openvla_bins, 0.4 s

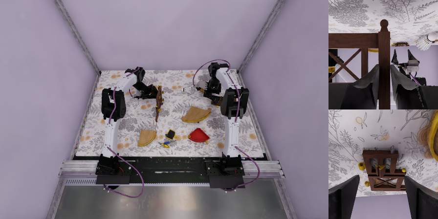R 356 -86 981, 8 54 84, 27 -82 50, 76. L -35 -84 943, 65 50 58, 21 -85 49, 18. Camera 858, -2 -51 -86

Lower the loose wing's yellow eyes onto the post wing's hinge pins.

128 128 128 128 128 128 232 127 128 129 128 128 128 0
